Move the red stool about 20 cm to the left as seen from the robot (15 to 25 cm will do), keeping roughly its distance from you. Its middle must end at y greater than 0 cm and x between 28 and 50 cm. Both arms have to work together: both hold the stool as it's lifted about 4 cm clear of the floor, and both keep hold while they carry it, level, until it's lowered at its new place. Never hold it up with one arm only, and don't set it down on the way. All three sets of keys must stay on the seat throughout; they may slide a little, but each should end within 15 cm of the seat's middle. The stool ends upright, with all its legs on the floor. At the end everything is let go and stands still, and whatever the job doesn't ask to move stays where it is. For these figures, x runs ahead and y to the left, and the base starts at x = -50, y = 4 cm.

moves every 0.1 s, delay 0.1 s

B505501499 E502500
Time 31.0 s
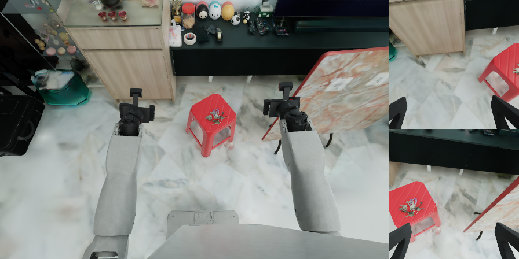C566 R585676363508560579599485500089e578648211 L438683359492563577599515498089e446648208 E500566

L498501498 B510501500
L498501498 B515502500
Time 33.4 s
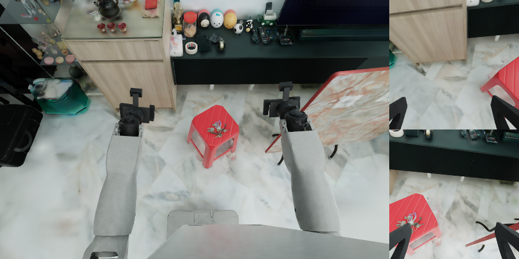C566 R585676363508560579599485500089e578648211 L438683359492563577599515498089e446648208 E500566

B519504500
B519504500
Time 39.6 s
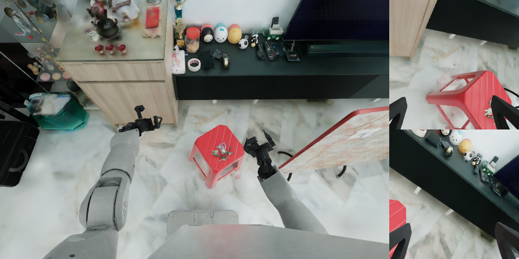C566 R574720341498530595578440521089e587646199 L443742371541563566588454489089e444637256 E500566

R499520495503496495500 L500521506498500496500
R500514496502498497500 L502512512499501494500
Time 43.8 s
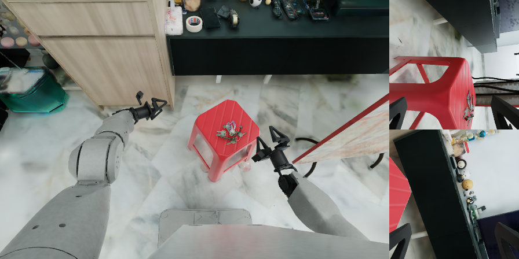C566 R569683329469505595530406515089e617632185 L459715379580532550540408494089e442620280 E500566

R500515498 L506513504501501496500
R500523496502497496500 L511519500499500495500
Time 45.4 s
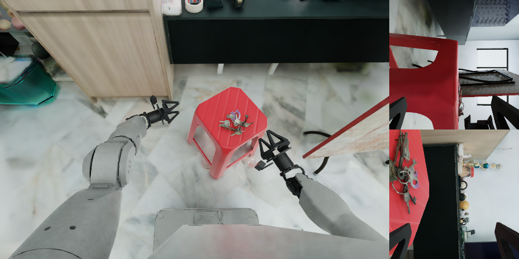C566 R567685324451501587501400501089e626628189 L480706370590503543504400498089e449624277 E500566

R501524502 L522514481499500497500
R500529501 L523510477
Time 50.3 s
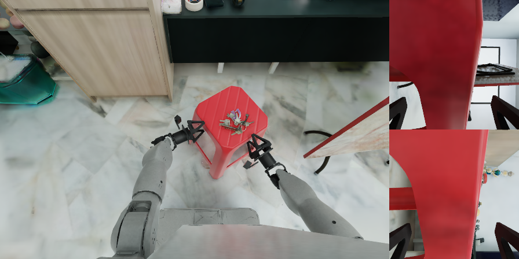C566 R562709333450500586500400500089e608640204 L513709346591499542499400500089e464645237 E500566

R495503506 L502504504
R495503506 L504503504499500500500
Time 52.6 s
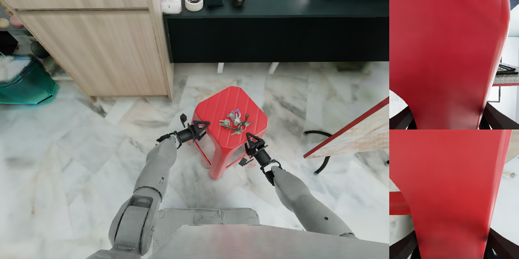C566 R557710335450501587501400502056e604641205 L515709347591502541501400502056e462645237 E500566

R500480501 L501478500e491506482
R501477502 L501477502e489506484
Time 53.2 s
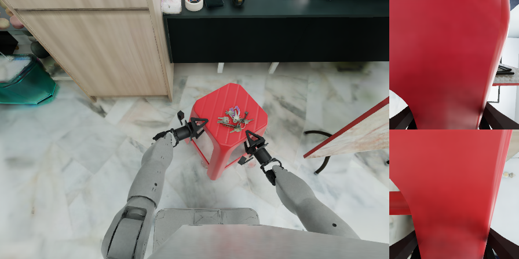C566 R553701334450502587500400502056e606640201 L511701347591502541501400503056e456646230 E500566

R464497503 L463496503e464500501
R460496504 L457495504
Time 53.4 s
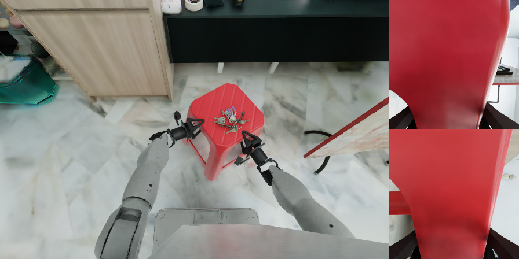C566 R547702334450502586501400503056e603641201 L505702346591502541501400503056e451646230 E500566

R474495506 L470493506
R474495506 L473494506
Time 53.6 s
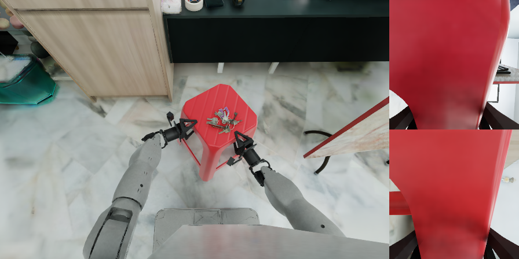C566 R539702333450503586501400504056e600642201 L496702346591503541501400504056e446646230 E500566

R472495505 L471494506e472496506
R474495505 L474494506e471495506
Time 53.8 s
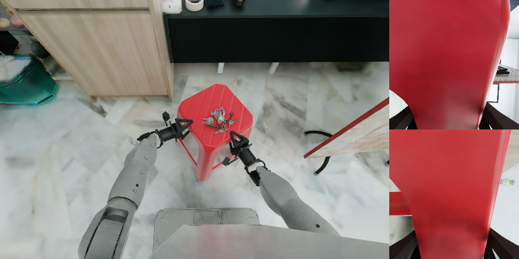C566 R536702334449502586500400503056e598643201 L494702346591502542501400503056e442645230 E500566

R470496505 L465494506
R465495506 L462494506
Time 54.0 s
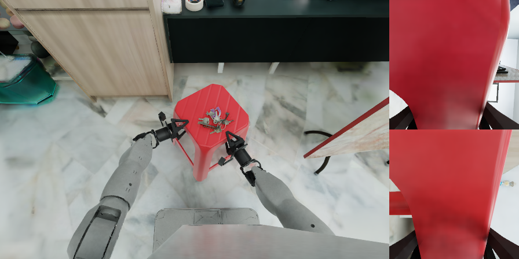C566 R529702333450502586501400503056e594644202 L487702346591503541501400503056e436644231 E500566

R472495506 L472494506
R472495505 L472494506e475493508
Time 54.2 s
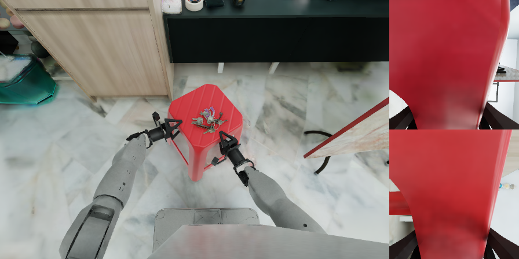C566 R523702334449503586501400503056e591645202 L480702346591503542501400503056e432643231 E500566

R469495505 L469495506e471491510
R466497505 L463496507
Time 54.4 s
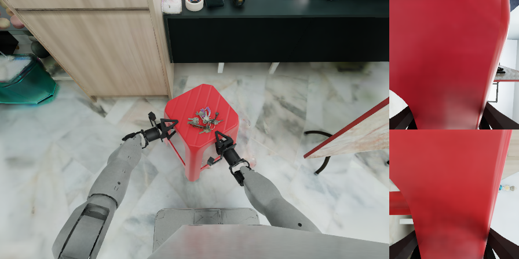C566 R519702333450502586500400503056e588646203 L477702345591502541501400503056e428641232 E500566

R468500506 L464498507
R477505505 L474503507
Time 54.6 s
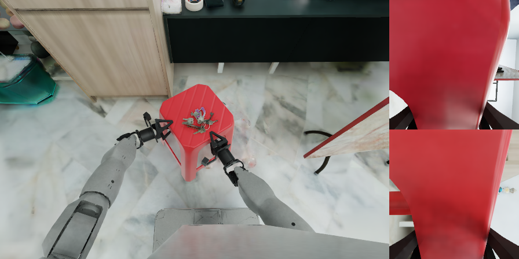C566 R511703334449502586501400503056e584647204 L469702346591502541501400503056e424640234 E500566

R485508505 L485508507
R494511505e494503512 L495510507e498495520
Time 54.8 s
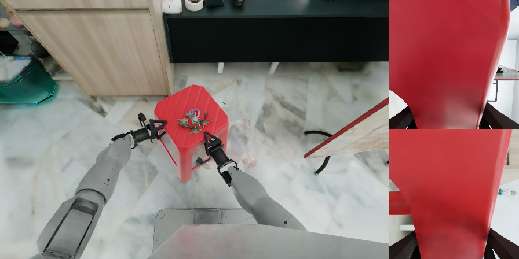C566 R508705333449503586501400503056e581647205 L465705345591502541501400504056e423639237 E500566

R498511505 L498510508e500495520
R500504506 L497503509
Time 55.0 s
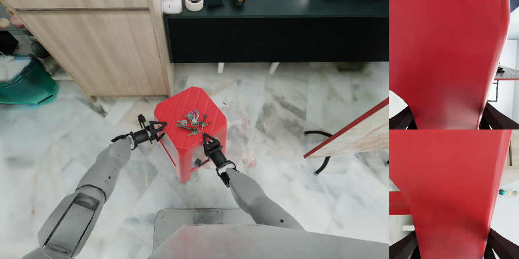C566 R508708333450502586501400503056e580647207 L465708345591502541501400503056e423638240 E500566

R499503507 L499502508
R500505505 L500505506
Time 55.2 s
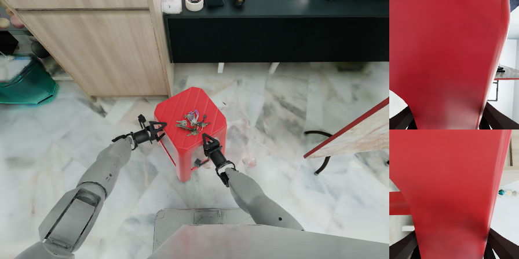C566 R507709334450502586501400503056e579648208 L465709346591502541501400503056e423637242 E500566

R500506504 L502505506
R501507504 L502505506
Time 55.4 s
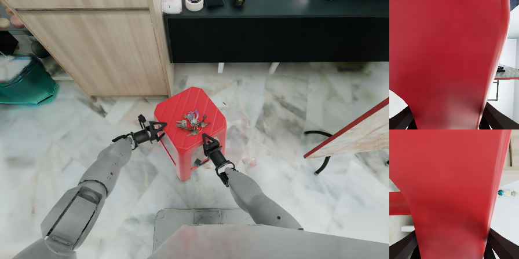C566 R507710334449501586500400501056e578648209 L465710346591501541501400501056e424637243 E500566

R501508503 L502506505
R501507502 L502505504
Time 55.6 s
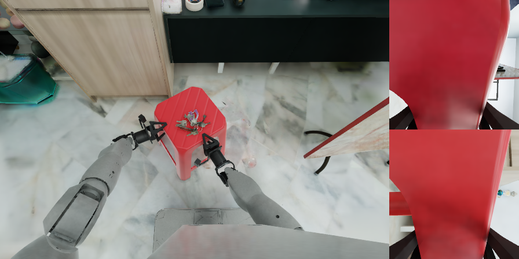C566 R507711335449500586500400501056e578648210 L465710347591501541500400501056e425637245 E500566

R500507502 L502505503e502498510
R500507501 L503506503e503498511
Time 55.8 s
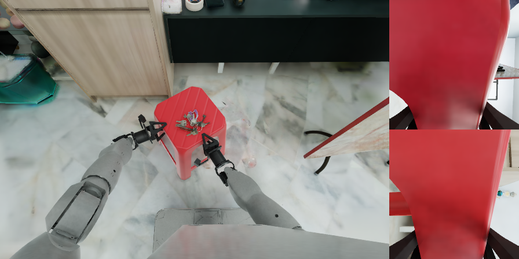C566 R507711335449500586500400500056e577648211 L465710347591500541500400500056e425636247 E500566

R500505501 L500505504
R500505500 L501506501
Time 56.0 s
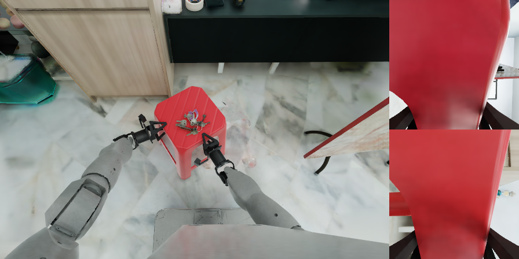C566 R507711335449499586501400499055e577648211 L465710348591499541499400500056e425636248 E500566

R500505499 L502506500
R500505500 L502506500
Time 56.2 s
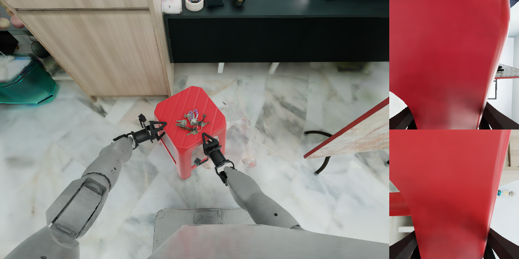C566 R507711335449499586501400499055e577648211 L465710348591499541499400500056e426636248 E500566

R500505499 L502506500
R499505499 L502506500
R500505500 L502506500
R500504500 L502506500
R500505500 L502506500
R500504500 L502506500
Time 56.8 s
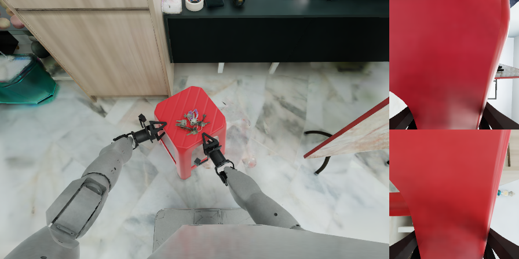C566 R507711335449499586501400499055e577648211 L465710348591499541499400500056e426636248 E500566

R500504500499500500536 L502506500499499500535
R500504500499500500536 L502506500499499500535
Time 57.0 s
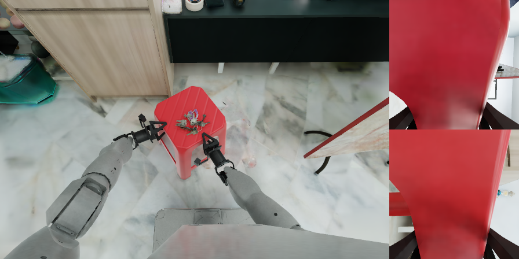C566 R507711335449499586501400499057e577648211 L465710348591499541499400500058e426636249 E500566

R500504499499499500532 L502506500499499500531
R499502500499499500512 L506503498500500500511
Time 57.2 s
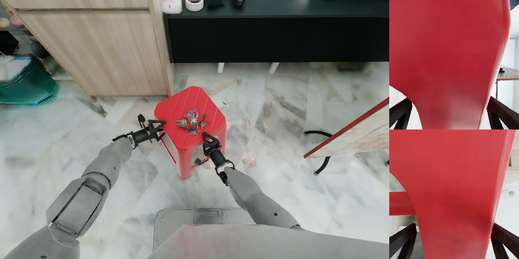C566 R507711335449499586500400500088e577648211 L463711348591500542500400500088e426635249 E500566

L505503498
L503502498
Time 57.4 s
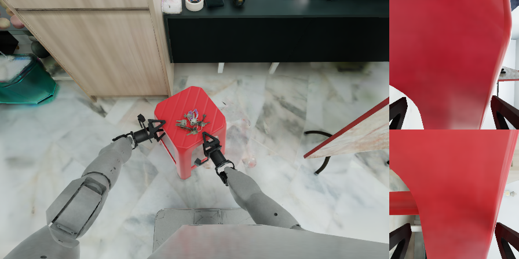C566 R507712335449500586500400500089e577648211 L464711349591501542501400500088e426635249 E500566

L502503499
R503499493 L494500496
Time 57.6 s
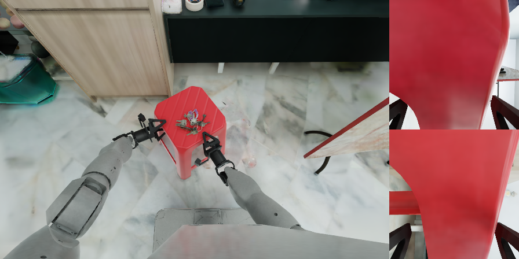C566 R508712335449500586500400500089e577648211 L464711349591501542501400500088e426636249 E500566

R507496487 L487497493
R513498478 L478499488
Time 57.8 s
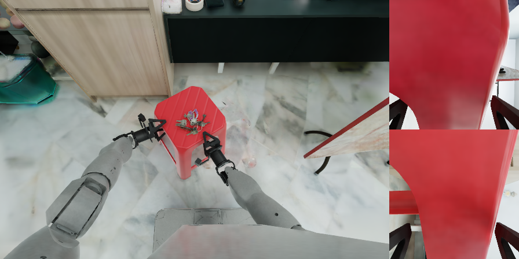C566 R508709335449499586500400499089e579648210 L464710348591499542500400499088e424636247 E500566

R516505471 L469503486
R514507474 L472505488
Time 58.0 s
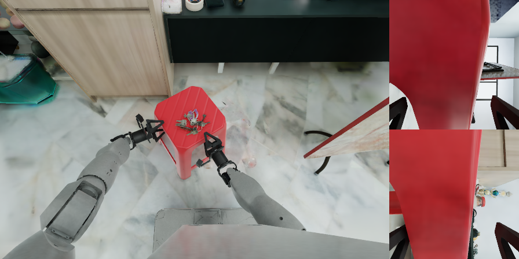C566 R510708330448498586501400499089e582647206 L459709346591499543500400499088e421635245 E500566

R512506479 L478504490
R510503485 L484503491
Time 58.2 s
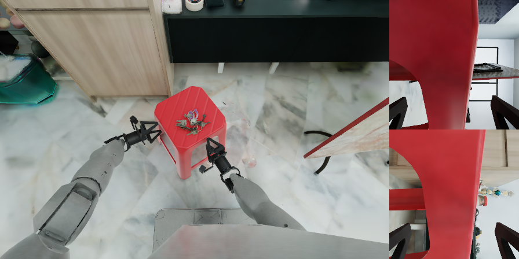C566 R513711325448501586499400501089e584647202 L453709345590500543500400499088e419635245 E500566

R508501487 L487503492
R507501490 L490504492
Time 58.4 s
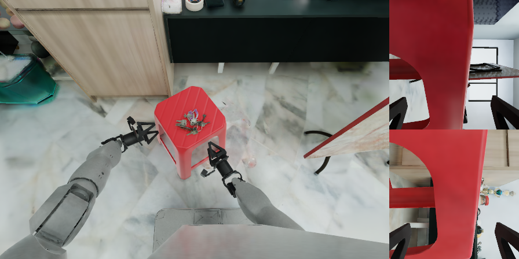C566 R514711322448501586500400501089e586646200 L451709344590500543500400499088e418634244 E500566

R507502492 L491504493
R505502495 L493504495
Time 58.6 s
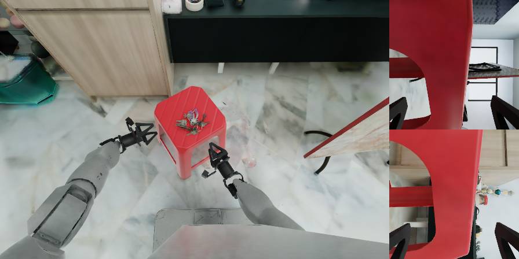C566 R515710322448500586500400500089e587646199 L450709343590500543500400499088e417634243 E500566

R504503494 L494504495e493498502
R504503492 L493504495e492497502
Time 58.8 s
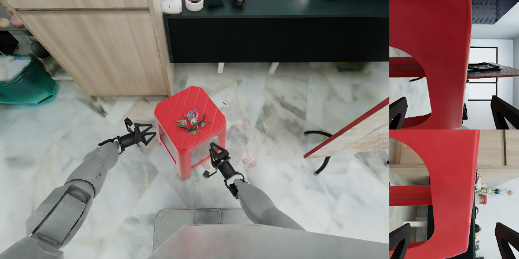C566 R516711321448501586500400500089e587646199 L450710341591500542500400500088e416634243 E500566

R505502492 L490502497
R505503493 L489499500
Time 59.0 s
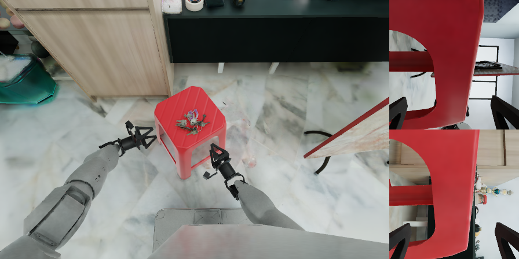C566 R516710320448500586500400500089e588645198 L448712339591501542500400501088e415633243 E500566

R503503496 L494499501
R501502499 L498500501
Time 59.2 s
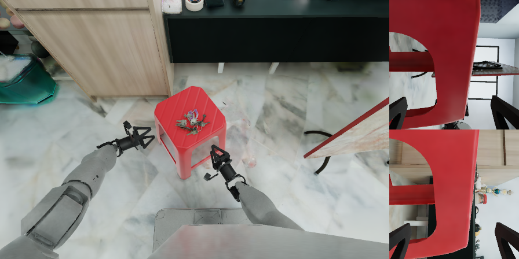C566 R517711319448501586500400501089e588645197 L447711339591501542501400501088e414633243 E500566

hold
hold
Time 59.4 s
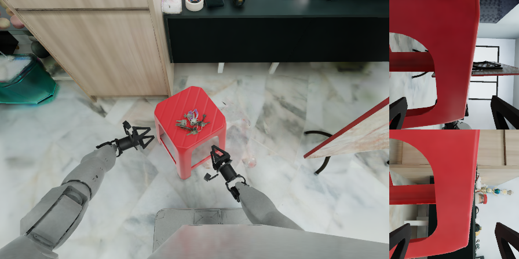C566 R517711319448501586500400501089e588645197 L447711339591501542501400501088e414633243 E500566

hold
hold
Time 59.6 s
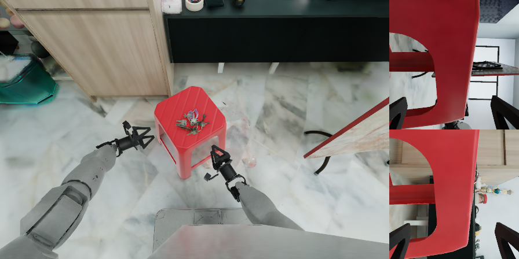C566 R517711319449501586500400501089e588645197 L447711339591501542501400501088e414633243 E500566

R500502499
R500502499
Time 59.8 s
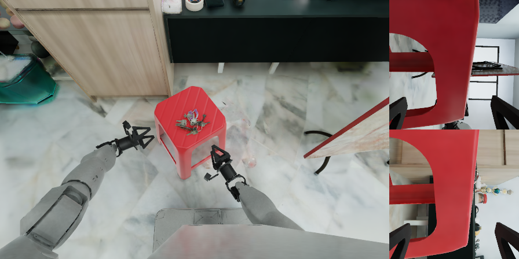C566 R517711319449501586500400501089e588645197 L447711339591501542501400501088e414633243 E500566

hold
hold
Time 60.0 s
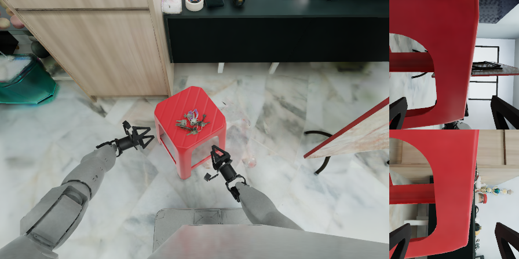C566 R517711319449501586500400501089e588645197 L447711339591501542501400501088e414633243 E500566

hold
L499502500
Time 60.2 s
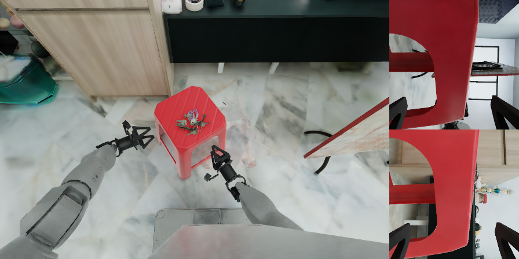C566 R517711319449501586500400501089e588645197 L447711339591501542501400501088e414633243 E500566

hold
L500502500
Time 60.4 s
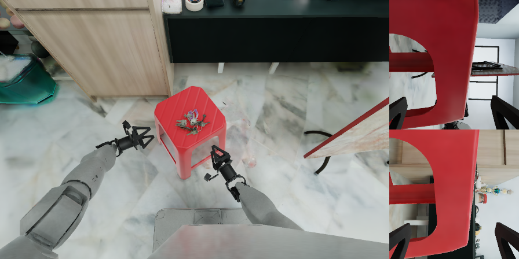C566 R517711319449501586500400501089e588645197 L447711339591501542501400501088e414633243 E500566

hold
L500502500
L500502500
hold
hold
L499502500
L500502500
hold
L500502500
L500503499
hold
hold
L500502500
done
